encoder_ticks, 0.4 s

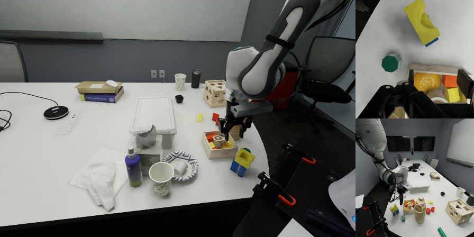R joints -22 22 12 -146 -16 158 35, 383 -49 141, -18 1 -98, 53 85 -8, 63. Camera 178 515 605, 56 -60 -57, -71 -71 4
1802,2297,2180,382,1866,3846,2451,63

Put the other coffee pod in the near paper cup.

1890,2355,2101,486,1932,3812,2758,62
